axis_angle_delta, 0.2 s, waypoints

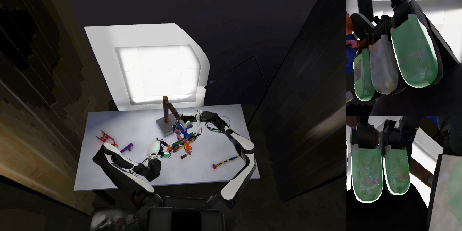R 464 28 183, -44 88 15, -76 -46 46, 17, tips 45 98 72, 49 54 77, 24 79 11, 36 79 -5, 51 78 -21. L 346 92 137, 47 -80 -38, 86 51 -1, 36, tips 20 -107 68, 22 -43 71, 16 -78 7, 32 -76 -5, 50 -74 -17. Camera -192 45 1306, 56 2 -83, 3 -100 0

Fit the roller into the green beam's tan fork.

right position: 0.0 0.0 0.0; rotation: -0.55 -0.53 -0.64 0.1; gripper: 0.0; thumb: 0.0 0.0 0.0; index: 0.0 0.0 0.0
left position: -0.1 0.1 -0.6; rotation: 0.23 0.97 -0.02 0.4; gripper: 1.7; thumb: 0.0 0.0 0.0
